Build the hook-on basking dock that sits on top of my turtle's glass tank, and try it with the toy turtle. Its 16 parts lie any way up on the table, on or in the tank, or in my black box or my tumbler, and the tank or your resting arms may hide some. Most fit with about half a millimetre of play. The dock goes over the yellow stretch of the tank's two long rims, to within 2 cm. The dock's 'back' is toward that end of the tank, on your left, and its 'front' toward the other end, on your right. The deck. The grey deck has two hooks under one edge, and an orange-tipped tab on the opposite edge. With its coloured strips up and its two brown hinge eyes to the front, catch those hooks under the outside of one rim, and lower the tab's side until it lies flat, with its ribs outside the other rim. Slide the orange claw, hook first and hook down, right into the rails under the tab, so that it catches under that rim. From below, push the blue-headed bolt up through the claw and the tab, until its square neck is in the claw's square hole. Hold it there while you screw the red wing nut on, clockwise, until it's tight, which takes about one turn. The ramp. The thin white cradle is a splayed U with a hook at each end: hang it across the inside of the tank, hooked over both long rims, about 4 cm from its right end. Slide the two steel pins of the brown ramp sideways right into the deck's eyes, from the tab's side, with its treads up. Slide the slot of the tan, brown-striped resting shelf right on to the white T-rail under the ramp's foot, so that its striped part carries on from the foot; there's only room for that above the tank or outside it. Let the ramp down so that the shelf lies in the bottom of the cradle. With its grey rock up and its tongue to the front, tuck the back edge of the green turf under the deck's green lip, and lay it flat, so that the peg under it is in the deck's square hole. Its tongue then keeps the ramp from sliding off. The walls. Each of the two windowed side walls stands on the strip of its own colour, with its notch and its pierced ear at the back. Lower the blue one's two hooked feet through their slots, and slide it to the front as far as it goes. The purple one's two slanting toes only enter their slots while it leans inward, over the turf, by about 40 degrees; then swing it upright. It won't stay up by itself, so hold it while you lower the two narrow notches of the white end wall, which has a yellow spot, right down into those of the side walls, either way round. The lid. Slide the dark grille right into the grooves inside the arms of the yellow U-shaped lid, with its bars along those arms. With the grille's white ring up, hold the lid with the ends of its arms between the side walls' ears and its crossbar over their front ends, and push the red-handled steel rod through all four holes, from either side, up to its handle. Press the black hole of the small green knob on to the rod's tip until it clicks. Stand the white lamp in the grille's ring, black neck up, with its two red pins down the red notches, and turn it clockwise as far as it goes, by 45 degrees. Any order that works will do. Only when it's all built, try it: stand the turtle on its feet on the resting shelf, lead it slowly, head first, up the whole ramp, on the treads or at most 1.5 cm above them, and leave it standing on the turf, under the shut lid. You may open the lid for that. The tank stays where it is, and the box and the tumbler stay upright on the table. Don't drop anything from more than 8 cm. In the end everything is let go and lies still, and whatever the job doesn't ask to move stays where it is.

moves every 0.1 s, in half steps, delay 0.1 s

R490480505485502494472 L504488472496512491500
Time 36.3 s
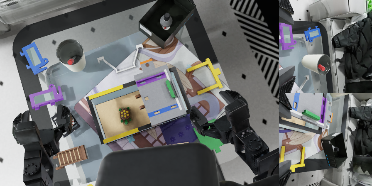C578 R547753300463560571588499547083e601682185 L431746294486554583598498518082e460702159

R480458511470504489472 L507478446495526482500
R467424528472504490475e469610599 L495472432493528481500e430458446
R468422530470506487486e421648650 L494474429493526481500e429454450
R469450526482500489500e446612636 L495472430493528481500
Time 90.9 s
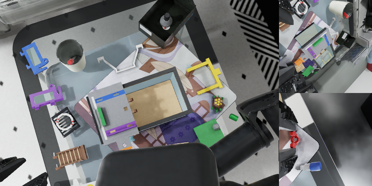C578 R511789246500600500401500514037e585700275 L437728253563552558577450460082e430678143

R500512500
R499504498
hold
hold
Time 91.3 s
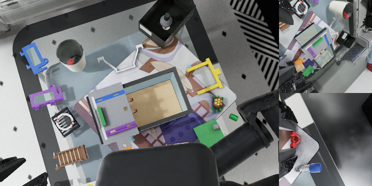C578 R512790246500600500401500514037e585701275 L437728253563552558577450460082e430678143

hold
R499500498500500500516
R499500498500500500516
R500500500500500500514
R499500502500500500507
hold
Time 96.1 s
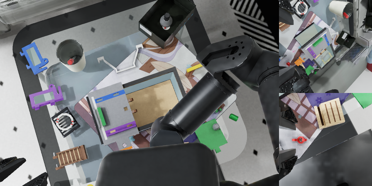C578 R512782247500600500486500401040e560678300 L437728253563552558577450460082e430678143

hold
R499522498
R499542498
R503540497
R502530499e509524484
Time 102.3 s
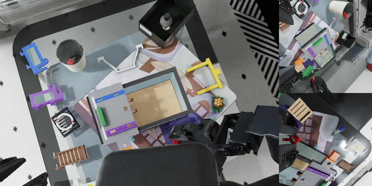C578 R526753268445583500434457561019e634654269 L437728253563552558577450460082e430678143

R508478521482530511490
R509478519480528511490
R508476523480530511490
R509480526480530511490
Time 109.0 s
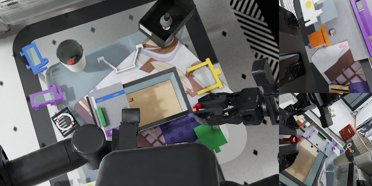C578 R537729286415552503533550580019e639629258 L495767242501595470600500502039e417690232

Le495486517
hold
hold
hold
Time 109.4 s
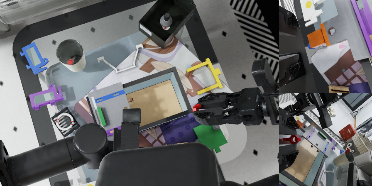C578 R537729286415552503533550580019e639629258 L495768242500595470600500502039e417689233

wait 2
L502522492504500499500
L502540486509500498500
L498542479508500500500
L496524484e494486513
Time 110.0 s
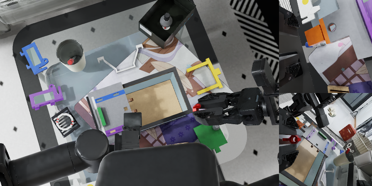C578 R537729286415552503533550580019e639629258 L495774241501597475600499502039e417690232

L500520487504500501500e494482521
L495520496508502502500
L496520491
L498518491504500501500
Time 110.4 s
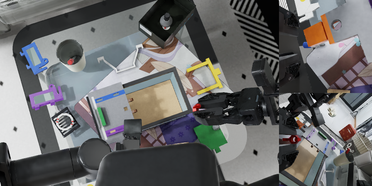C578 R537729286415552503533550580019e639629258 L496777239501598478600499502039e416689234

L498518493e499492510
L498516491502500501500e498490514
L497514497504500501500
L497514495504500501500
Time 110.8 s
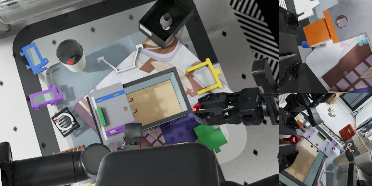C578 R537729286415552503533550580019e639629258 L496780238501598480600500502039e416688235

L500508494
L499504496e498492508
Le497492510
hold
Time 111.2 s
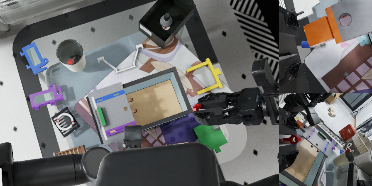C578 R537729286415552503533550580019e639629258 L496781237501598481600500502039e417688235

hold
hold
L499522498
L498542493502500499500
L496540491
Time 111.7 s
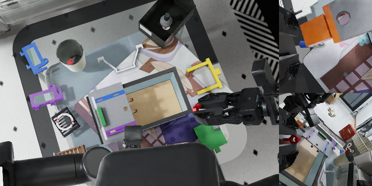C578 R537729286415552503533550580019e639629258 L496785237502598482600499502039e417689235

L496528491
L499524496
L497526495
L499516496
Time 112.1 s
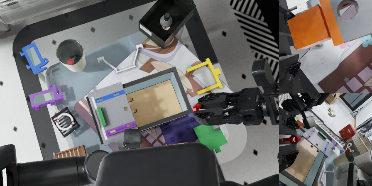C578 R537729286415552503533550580019e639629258 L496791236502598482600499502039e418690234

L499506498
L498502499500500500461
L498502499499500502461
L498502499499500502472
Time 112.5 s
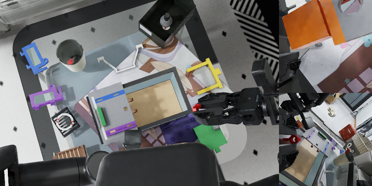C578 R537729286415552503533550580019e639629258 L496791235501598482600499502017e419691234

L498500499500500500484
L498500499500500500483
L498502499500500500483
L498484499
L498466499
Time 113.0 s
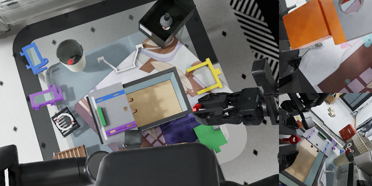C578 R537729286415552503533550580019e639629258 L496790235501598482600499502017e418690234

L499458504
L500456506
L498474506
L498492506e497492510
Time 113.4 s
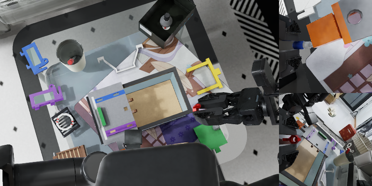C578 R537729286415552503533550580019e639629258 L496783235501598482600499502017e416688234

L497500503e499494510
hold
hold
hold
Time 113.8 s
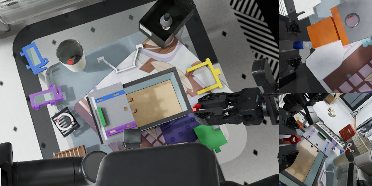C578 R537729286415552503533550580019e639629258 L495783235501598482600499502017e415687234

hold
L500502506514504494490
L500502513530508490490
L494502507534510489490
L497502503533510487490
L494504505532510489490
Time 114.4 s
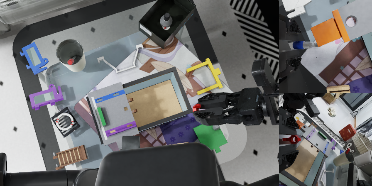C578 R537729286415552503533550580019e639629258 L496783239510599506599490494017e411686229

L494504505532510489490
L496504505532510489490
L494504505532508489490
L495504503532508489490
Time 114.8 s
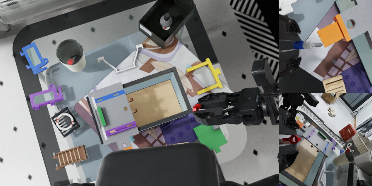C578 R537729286415552503533550580019e639629258 L496783242520593530597484484017e406686220

L493506502534508491490
L493508504533508493490
L493508502533508493490
L493506504536506492490e503514449
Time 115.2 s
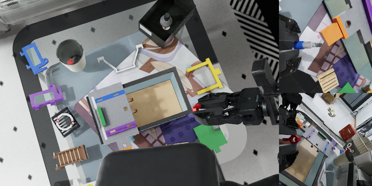C578 R537729286415552503533550580019e639629258 L496782245529580552595482474017e405687211

L493508502535506494490e509518448
L493508504535506496490
L495504509537506494490
L497504510537504494490
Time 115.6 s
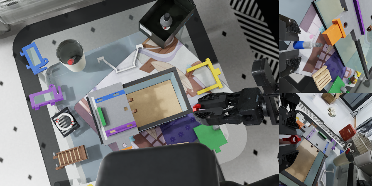C578 R537729286415552503533550580019e639629258 L495783247536561570592486465017e408691204

L498506508537504494490
L498506508537504496490
L497506510537502496490
L499504510537502496490
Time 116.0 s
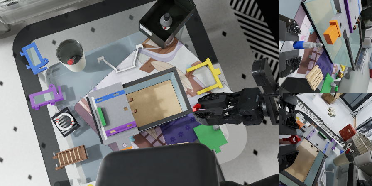C578 R537729286415552503533550580019e639629258 L495783249540538583591492459017e417699200

L499506510537504496490
L493506523534504497490
L487506536530502496490
L483504543517500499490
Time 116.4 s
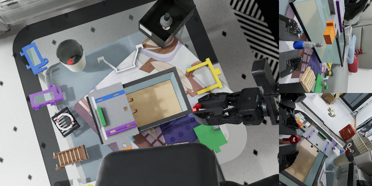C578 R537729286415552503533550580019e639629258 L494782254544515589590499456017e431707199

L487504538
L484502535e494498500
L489502518e495498494
L485502514
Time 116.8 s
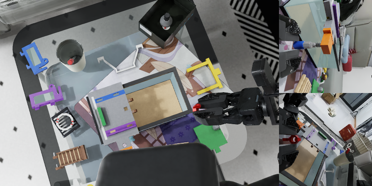C578 R537729286415552503533550580019e639629258 L492783260544513589590500455017e436709200

L489502516
L489502518
L492502514
L492502514
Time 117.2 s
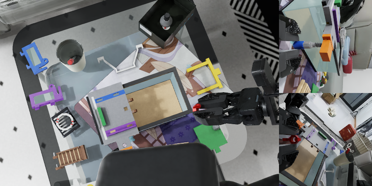C578 R537729286415552503533550580019e639629258 L491783263544513589590500456017e436709200

L492500514
L494500513
L496502507
L498504501
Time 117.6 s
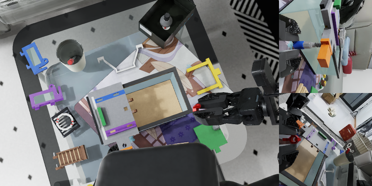C578 R537729286415552503533550580019e639629258 L490783266544513589590500456017e436709201

hold
hold
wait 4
L498498499500486500490
L498498501500470500490
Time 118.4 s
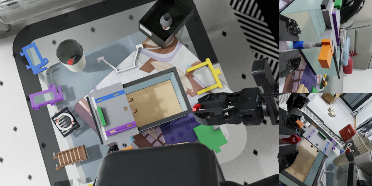C578 R537729286415552503533550580019e639629258 L489783266539513591592501460017e437710200

L505498497501466498490
L506498500501466498490
L502500499500464500490
L500498500501464498490
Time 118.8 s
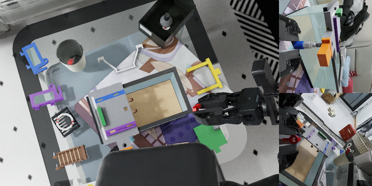C578 R537729286415552503533550580019e639629258 L489783266515513598599501485017e445711197

L504498499501466498490
L500500500502464501490
L500500500502464501490e576506481
L502498499500466500490e582502484
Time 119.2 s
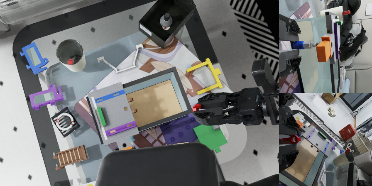C578 R537729286415552503533550580019e639629258 L490782266491511599600500509017e458713196

L491502495498462499490e596496505
L492502498500462500490
L502500501500478500490
L502502501502494501490
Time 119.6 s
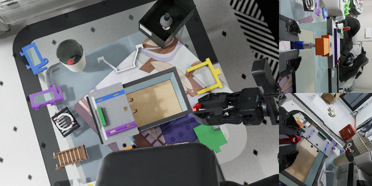C578 R537729286415552503533550580019e639629258 L489782266469513594595499532017e472712196

L494504500
L496502501
L496502501
L496502499
hold
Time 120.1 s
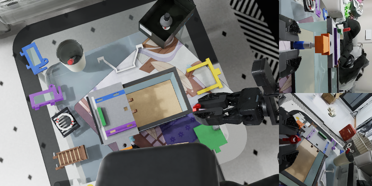C578 R537729286415552503533550580019e639629258 L489782265468513594595500532017e473712196

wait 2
L500494500
L500486500506500502490
L501484502
L501484502
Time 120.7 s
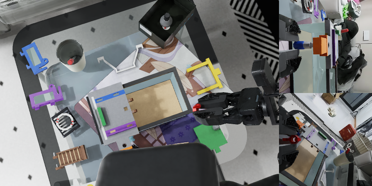C578 R537729286415552503533550580019e639629258 L488780266467510594595501533017e471712195

L502484501e464500458
L504484499e481496457
L497490497
L494498498
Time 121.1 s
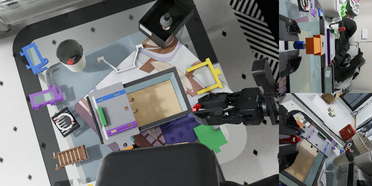C578 R537729286415552503533550580019e639629258 L489778265468510594595500532017e465713189

hold
hold
L500494500
L500488500
L500488500
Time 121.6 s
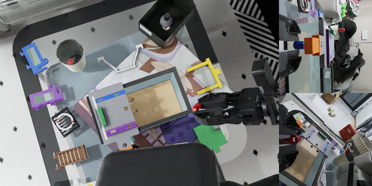C578 R537729286415552503533550580019e639629258 L489777265468510594595501532017e463712188

L500488500
L500488500e498494470
L500488500e501494467
L496492499
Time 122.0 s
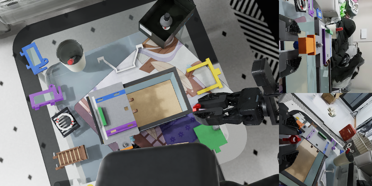C578 R537729286415552503533550580019e639629258 L489774265468510594595500532017e461712184

hold
hold
hold
hold
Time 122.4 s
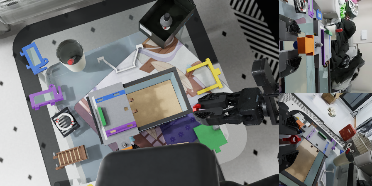C578 R537729286415552503533550580019e639629259 L489774265468510594595500532017e461711182

R487506494509492492490
R472512488520482483490
R461506484524478482490
R461506484524478482490
R461508484523478484490
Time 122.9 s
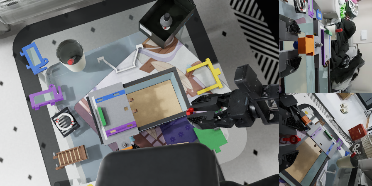C578 R532732283423564501528532591019e639632261 L489774265468510594595500532017e461711182

R459506484523476484490
R461506484522476481490
R461504484522476481490
R461506484523476484490
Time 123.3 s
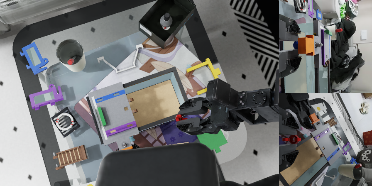C578 R525735280433574500515514598019e636641267 L489774265468510594595500532017e461711182

R461506484522474483490
R461506484520474483490
R460504488520472483490
R463508485518472482490
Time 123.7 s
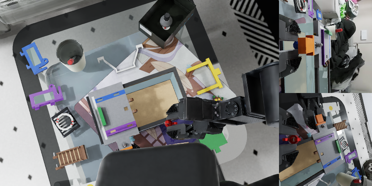C578 R518738277444583499497499600019e628655278 L489774265468510594595500532017e461711182

R462508487519472485490
R462508487517472484490
R463508485516470482490e392564562
R464510489514470481490
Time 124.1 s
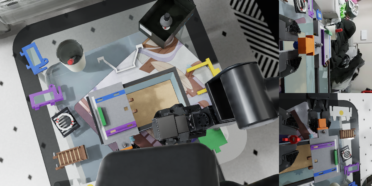C578 R510740273455589499475488596019e610669290 L489774265468510594595500532017e461711182

R465512490514472481490
R467514490512472481490
R466514488509470482490e383474558
R468514495512470481490e384450556
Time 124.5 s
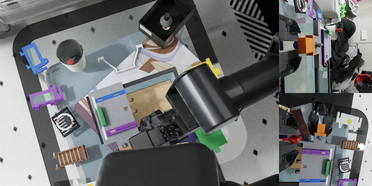C578 R503743270468595498453486587019e585673300 L489774265468510594595500532017e461711182

R470516497512468481490
R470516495510468480490
R471514492508468479490
R471514492508468479490e387416517
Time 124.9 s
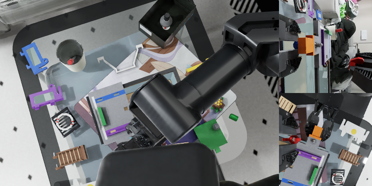C578 R496745267482598497432489573019e562662307 L489774265468510594595500532017e461711182

R470514495508470479490e388406507
R474518503508472479490
R476520503509474484490
R485516502505482489490
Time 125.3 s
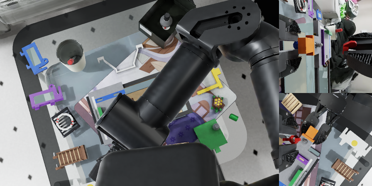C578 R490749265495600499417496556019e543649307 L489774265468510594595500532017e461711182

R491518502502492494490
R496518505503496497490
R499518502
R500516500
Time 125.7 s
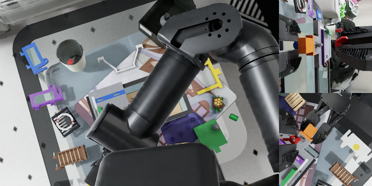C578 R488752265498600501414498552019e537646305 L489774265468510594595500532017e461711182

R500516500
R499516498499498498490
R499514498
R499508502
